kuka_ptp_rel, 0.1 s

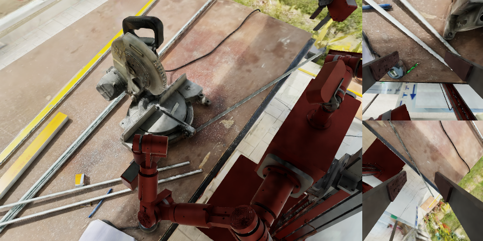R joints 69 31 -2 -95 127 128 7, 190 -477 380, 28 2 -96, 64 -75 17, 53. L joints -142 -73 117 -113 -58 142 -59, 400 389 113, 4 0 -100, 2 -100 0, 88. Camera 58 627 1139, 32 -43 -84, -80 -59 0

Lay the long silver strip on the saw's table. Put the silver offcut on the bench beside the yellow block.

R: PTP_REL {A1 -2.22, A2 -1.58, A3 -1.27, A4 -3.55, A5 -0.21, A6 -2.95, A7 -1.15}
R: GRIP(47.0)
L: PTP_REL {A1 -2.59, A2 -2.76, A3 1.89, A4 0.45, A5 0.05, A6 0.24, A7 -3.58}
L: GRIP(86.2)
